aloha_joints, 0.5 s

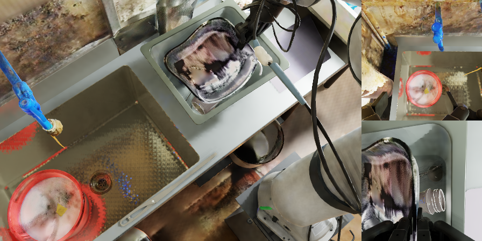R joints -10 -2 -21 -142 22 129 -42, 392 -428 151, 2 34 -94, -8 -94 -34, 9. L joints 9 -64 3 -162 -3 128 10, 353 323 397, 50 1 -87, 1 -100 0, 89. Camera 83 25 947, 27 -21 -94, -60 -80 0
[0.150, -1.115, 0.048, -2.833, -0.050, 2.235, 0.182, 1.00, -0.171, -0.036, -0.363, -2.486, 0.385, 2.247, -0.732, 0.10]

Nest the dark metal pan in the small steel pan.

[0.150, -1.115, 0.048, -2.833, -0.050, 2.235, 0.182, 1.00, -0.149, -0.063, -0.319, -2.559, 0.259, 2.394, -0.594, 0.00]
